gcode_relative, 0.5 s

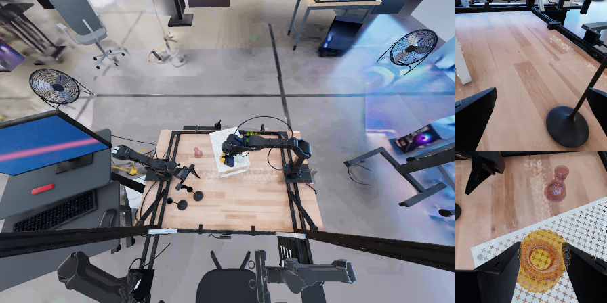R 65 27 215, 9 66 -74, 99 -13 1, 36. L -95 216 109, -41 -83 -38, -91 41 8, 80. Camera -313 -20 1010, 45 3 -89, 2 -100 -2

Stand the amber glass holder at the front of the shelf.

T1 G91 G1 X-0.6 Y-0.5 Z-1.6 A0.4 B0.2 C0.1 S74.9
